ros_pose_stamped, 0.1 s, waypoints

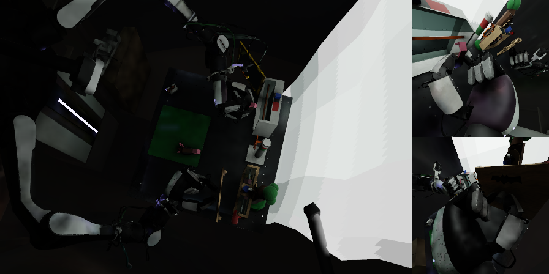R 525 -176 153, 98 13 -17, 12 -99 -6, 17, tips 20 93 72, 20 50 76, 16 74 8, 35 72 0, 52 73 -14. L 567 141 119, 78 -8 -62, -11 -99 0, 22, tips 33 -93 68, 30 -43 69, 21 -72 11, 36 -69 -3, 50 -67 -14. Camera 531 -268 1162, -7 25 -97, 97 26 0
right_pose: {position: {x: 0.5249, y: -0.1761, z: 0.1527}, orientation: {x: -0.765, y: -0.028, z: -0.640, w: 0.060}}
right_gripper: {position: 0.0174}
right_thumb: {thumb_x: 0.0196, thumb_y: 0.0934, thumb_z: 0.0718}
right_index: {index_x: 0.0201, index_y: 0.0503, index_z: 0.0758}
right_middle: {middle_x: 0.0159, middle_y: 0.0743, middle_z: 0.0085}
right_ring: {ring_x: 0.0352, ring_y: 0.0724, ring_z: -0.0004}
right_little: {little_x: 0.0515, little_y: 0.0731, little_z: -0.0141}
left_pose: {position: {x: 0.5668, y: 0.1413, z: 0.1188}, orientation: {x: 0.898, y: -0.049, z: 0.437, w: 0.022}}
left_gripper: {position: 0.0223}
left_thumb: {thumb_x: 0.0326, thumb_y: -0.0928, thumb_z: 0.0678}
left_index: {index_x: 0.0303, index_y: -0.0428, index_z: 0.0690}
left_middle: {middle_x: 0.0205, middle_y: -0.0718, middle_z: 0.0115}
left_ring: {ring_x: 0.0356, ring_y: -0.0695, ring_z: -0.0030}
left_little: {little_x: 0.0501, little_y: -0.0675, little_z: -0.0144}

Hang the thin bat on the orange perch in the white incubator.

right_pose: {position: {x: 0.5404, y: -0.1546, z: 0.1313}, orientation: {x: -0.723, y: -0.010, z: -0.690, w: 0.031}}
right_gripper: {position: 0.0000}
right_index: {index_x: 0.0201, index_y: 0.0497, index_z: 0.0761}
left_pose: {position: {x: 0.5668, y: 0.1413, z: 0.1188}, orientation: {x: 0.898, y: -0.052, z: 0.436, w: 0.028}}
left_gripper: {position: 0.0000}
left_little: {little_x: 0.0500, little_y: -0.0675, little_z: -0.0145}
